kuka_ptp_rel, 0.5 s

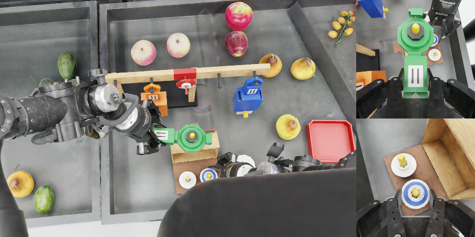R joints 46 -3 -27 54 63 -1 -2, 267 -51 36, 14 48 -86, 96 -28 1, 52. L joints -85 18 32 -74 -67 9 30, 345 87 215, -2 -43 -90, -100 5 0, 39. Camera 101 48 1053, 33 0 -94, -1 -100 0

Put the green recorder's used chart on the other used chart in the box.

R: GRIP(66.3)
L: GRIP(0.0)
